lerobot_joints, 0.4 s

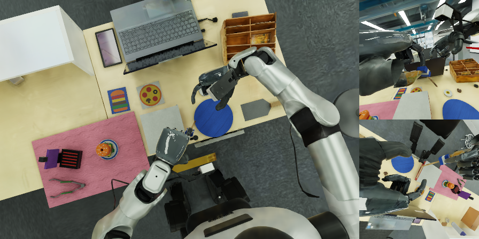R joints -81 -13 65 -41 -9 63 -22, 419 -78 304, -75 45 -49, 57 81 -13, 68, tips 24 95 132, 19 169 137, 2 107 74, -20 110 78, -39 109 74. L joints -36 15 -48 -117 -55 -31 15, 349 10 291, 33 -36 -87, -76 44 -47, 12, tips 56 -118 110, 55 -137 127, 28 -105 68, 7 -114 72, -12 -119 68. Camera 348 44 1263, 6 -2 -100, -34 -94 0
{"right_j1.pos": -80.8, "right_j2.pos": -13.2, "right_j3.pos": 65.4, "right_j4.pos": -40.9, "right_j5.pos": -9.3, "right_j6.pos": 62.8, "right_j7.pos": -21.9, "right_grip.pos": 73, "right_thumb_x.pos": 23.5, "right_thumb_y.pos": 95.3, "right_thumb_z.pos": 132.3, "right_index_x.pos": 18.7, "right_index_y.pos": 168.8, "right_index_z.pos": 137.2, "right_middle_x.pos": 2.0, "right_middle_y.pos": 107.1, "right_middle_z.pos": 74.2, "right_ring_x.pos": -19.5, "right_ring_y.pos": 110.1, "right_ring_z.pos": 77.7, "right_little_x.pos": -39.5, "right_little_y.pos": 108.7, "right_little_z.pos": 74.3, "left_j1.pos": -35.6, "left_j2.pos": 15.2, "left_j3.pos": -48.5, "left_j4.pos": -117.5, "left_j5.pos": -54.8, "left_j6.pos": -30.7, "left_j7.pos": 14.7, "left_grip.pos": 12, "left_thumb_x.pos": 55.7, "left_thumb_y.pos": -118.2, "left_thumb_z.pos": 109.9, "left_index_x.pos": 55.4, "left_index_y.pos": -137.4, "left_index_z.pos": 127.2, "left_middle_x.pos": 28.4, "left_middle_y.pos": -105.1, "left_middle_z.pos": 67.5, "left_ring_x.pos": 7.3, "left_ring_y.pos": -114.2, "left_ring_z.pos": 72.0, "left_little_x.pos": -12.4, "left_little_y.pos": -119.3, "left_little_z.pos": 68.1}

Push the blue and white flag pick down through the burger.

{"right_j1.pos": -80.8, "right_j2.pos": -13.2, "right_j3.pos": 65.4, "right_j4.pos": -40.9, "right_j5.pos": -9.2, "right_j6.pos": 62.9, "right_j7.pos": -21.9, "right_grip.pos": 80, "right_thumb_x.pos": 23.6, "right_thumb_y.pos": 95.7, "right_thumb_z.pos": 132.2, "right_index_x.pos": 18.7, "right_index_y.pos": 168.2, "right_index_z.pos": 137.2, "right_middle_x.pos": 2.0, "right_middle_y.pos": 107.1, "right_middle_z.pos": 74.2, "right_ring_x.pos": -19.5, "right_ring_y.pos": 110.1, "right_ring_z.pos": 77.7, "right_little_x.pos": -39.5, "right_little_y.pos": 108.7, "right_little_z.pos": 74.3, "left_j1.pos": -35.5, "left_j2.pos": 20.7, "left_j3.pos": -45.2, "left_j4.pos": -119.3, "left_j5.pos": -51.1, "left_j6.pos": -33.0, "left_j7.pos": 12.4, "left_grip.pos": 0, "left_thumb_x.pos": 55.7, "left_thumb_y.pos": -118.0, "left_thumb_z.pos": 110.0, "left_index_x.pos": 55.3, "left_index_y.pos": -137.3, "left_index_z.pos": 127.2, "left_middle_x.pos": 28.4, "left_middle_y.pos": -105.1, "left_middle_z.pos": 67.5, "left_ring_x.pos": 7.3, "left_ring_y.pos": -114.2, "left_ring_z.pos": 72.0, "left_little_x.pos": -12.4, "left_little_y.pos": -119.4, "left_little_z.pos": 68.1}
